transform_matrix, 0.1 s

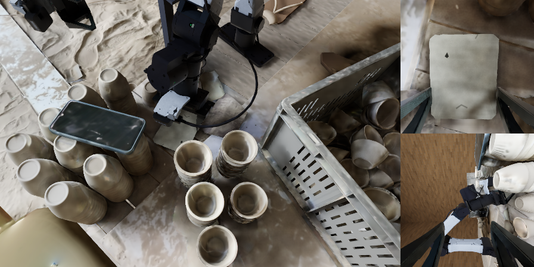R 383 47 207, -5 100 0, -3 0 -100, 68. L 330 300 11, 30 15 -94, 41 -91 -2, 92. Camera 513 572 574, -30 -33 -89, -75 67 0
right matrix: 0.999 -0.028 -0.046 0.383 0.045 -0.004 0.999 0.047 -0.029 -1.000 -0.003 0.207; gripper: 0.068
left matrix: 0.861 0.408 0.303 0.330 0.378 -0.913 0.154 0.300 0.339 -0.018 -0.940 0.011; gripper: 0.092

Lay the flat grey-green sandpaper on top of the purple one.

right matrix: 0.999 -0.028 -0.046 0.383 0.045 -0.003 0.999 0.047 -0.028 -1.000 -0.002 0.207
left matrix: 0.836 0.401 0.375 0.344 0.365 -0.916 0.167 0.303 0.410 -0.003 -0.912 0.037; gripper: 0.089
